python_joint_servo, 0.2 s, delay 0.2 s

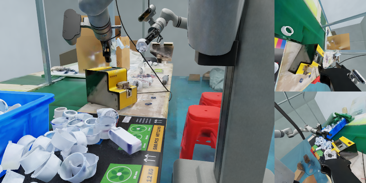R joints 0 98 -103 -112 -88 -63 151, 252 -12 244, 20 90 -40, 75 -40 -53, 50. L joints -24 -75 118 70 -136 -61 5, 363 116 225, 19 -86 -47, 9 -46 88, 62. Camera 105 845 274, 19 -95 -26, -98 -20 0
right.servo_j([-0.003, 1.716, -1.794, -1.953, -1.528, -1.101, 2.643])
right.gripper.move(0.050)
left.servo_j([-0.424, -1.300, 2.064, 1.225, -2.368, -1.056, 0.094])
left.gripper.move(0.062)

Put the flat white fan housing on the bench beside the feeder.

right.servo_j([-0.042, 1.793, -1.759, -1.720, -1.285, -1.210, 2.288])
right.gripper.move(0.039)
left.servo_j([-0.314, -1.369, 2.032, 1.247, -2.429, -1.149, 0.115])
left.gripper.move(0.063)
